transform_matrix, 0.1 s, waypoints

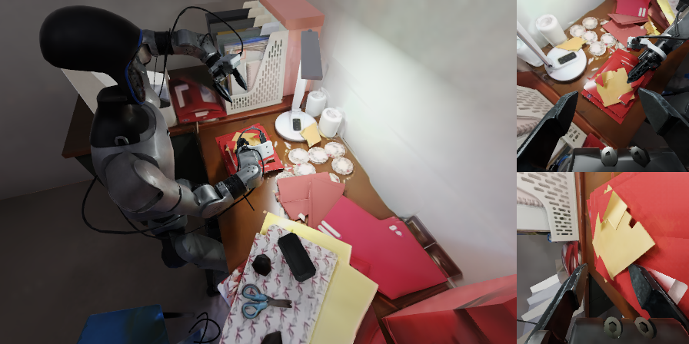R 265 114 57, 12 83 -54, 5 -55 -84, 54. L 283 227 202, 46 -55 -70, -76 -65 1, 82. Camera 150 -427 647, 18 57 -80, 95 -30 0
right matrix: 0.992 0.050 0.117 0.265 -0.071 -0.548 0.834 0.114 0.106 -0.835 -0.540 0.057; gripper: 0.054
left matrix: 0.458 -0.763 0.457 0.283 -0.529 -0.647 -0.550 0.227 0.714 0.010 -0.700 0.202; gripper: 0.082

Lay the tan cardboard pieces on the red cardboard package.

right matrix: 0.990 0.079 0.114 0.263 -0.044 -0.600 0.799 0.108 0.132 -0.796 -0.591 0.061; gripper: 0.053
left matrix: 0.455 -0.765 0.456 0.283 -0.532 -0.645 -0.549 0.226 0.714 0.007 -0.700 0.203
